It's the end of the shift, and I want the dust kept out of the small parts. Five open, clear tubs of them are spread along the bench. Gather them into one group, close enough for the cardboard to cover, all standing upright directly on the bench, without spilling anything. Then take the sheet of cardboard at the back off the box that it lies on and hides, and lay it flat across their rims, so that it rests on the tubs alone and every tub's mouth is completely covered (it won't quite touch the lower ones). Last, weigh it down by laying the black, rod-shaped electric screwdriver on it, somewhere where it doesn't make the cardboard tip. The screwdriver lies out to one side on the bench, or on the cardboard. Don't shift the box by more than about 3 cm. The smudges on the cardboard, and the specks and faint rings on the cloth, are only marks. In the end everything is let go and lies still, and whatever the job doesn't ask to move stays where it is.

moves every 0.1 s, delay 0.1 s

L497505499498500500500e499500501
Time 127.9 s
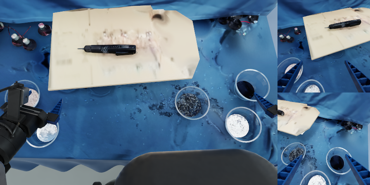C573 R605660303465559572590501543101e607636194 L427662298520558579597500476101e419641183

L488517496494498499500e495498502
L477532492489496497500e491496504
L468544486484495495500e487494506
L461550480481493495500e484493508
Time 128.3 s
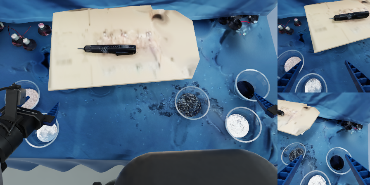C573 R605660303465559572590501543101e607636194 L421672296519566572598494480101e417640184

L455550475480492495500e483491509
L455548470479491494500e482490510
L456542467480490494500e483490510
L461533468483490494500e485491509
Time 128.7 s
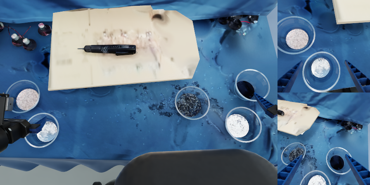C573 R605660303465559572590501543101e607636194 L403692284517584552598483496101e410637188

L467525471486491494500e487491508
L475516478489493496500e490493507
L485508487494496498500e494496505
L494502496e498498502
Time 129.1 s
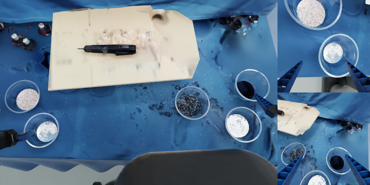C573 R605660303465559572590501543101e607636194 L391702273518591537597477511101e405634191

hold
hold
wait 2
R496506501498500501500e499502502
R486523502492502503500e497506508
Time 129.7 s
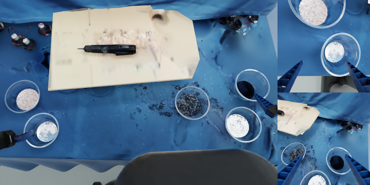C573 R605661303465560572590501543101e606636195 L390702273518591537596476512101e405633191

R473543502485503506500e494511515
R459555502480503507500e491515522
R451560501478503505500e489516526
R446558500478503503500e487516528
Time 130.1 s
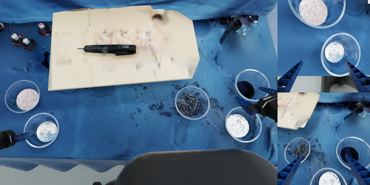C573 R594679304465573559592517534101e604640201 L390702273518591537596476512101e405633191

R449551498480504500500e486515528
R456540498484503498500e487512525
R465528498489502497500e489508519
R479516499494501498500e493505512
